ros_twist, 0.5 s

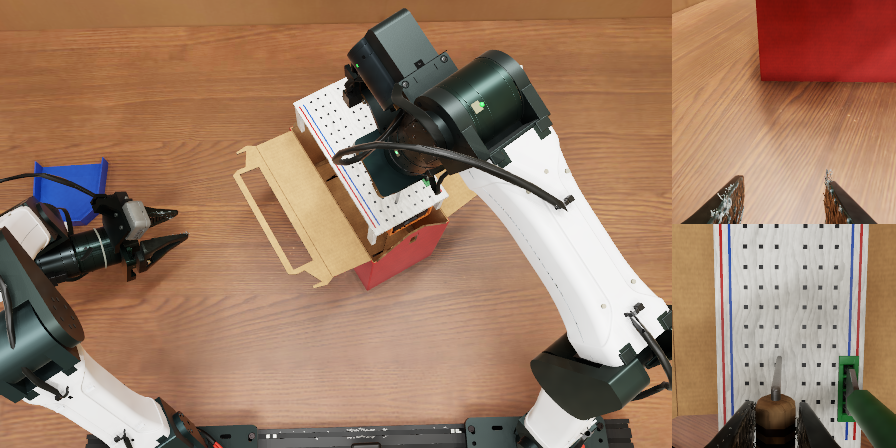R 319 -35 306, 28 15 -95, 47 -88 0, 16. L 320 272 98, 39 -85 -35, -91 -42 1, 39. Camera 29 36 910, 33 -1 -94, -3 -100 0

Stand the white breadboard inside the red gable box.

right_twist: {linear: {x: -0.007, y: -0.007, z: -0.021}, angular: {x: 0.02, y: -0.01, z: -0.01}}
right_gripper: {position: 0.000}
left_twist: {linear: {x: 0.000, y: 0.000, z: 0.000}, angular: {x: 0.00, y: 0.00, z: 0.00}}
left_gripper: {position: 0.040}
